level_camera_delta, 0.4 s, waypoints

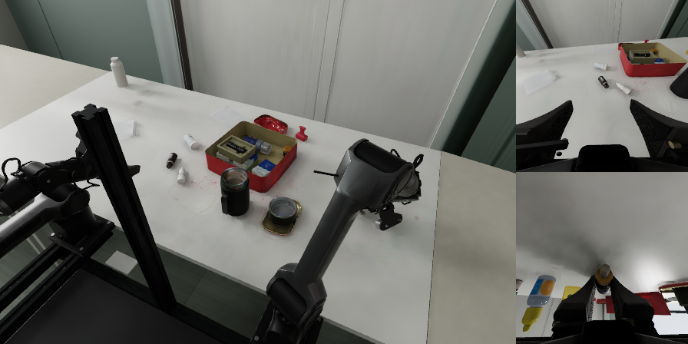R 279 687 637, -28 80 54, -89 0 -46, 24. L -381 577 683, 44 46 77, 85 5 -52, 100. Camera 703, 0 67 74, 100 0 0

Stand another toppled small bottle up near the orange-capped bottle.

R499462498500500500476 L500500500
